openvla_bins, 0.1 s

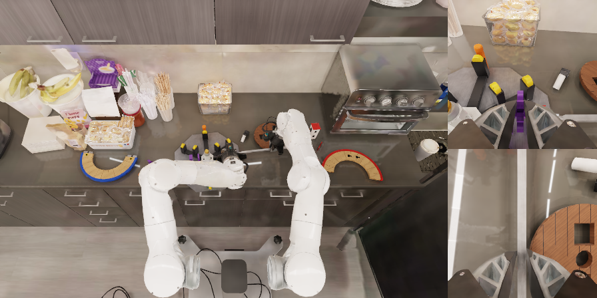R 233 -2 1376, -17 44 88, -12 -90 43, 10. L 18 -2 1313, -9 -39 91, 99 -10 6, 8. Camera 1234, -1 -51 -86

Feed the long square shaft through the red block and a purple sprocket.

128 128 128 128 128 128 0 128 129 129 128 128 128 0
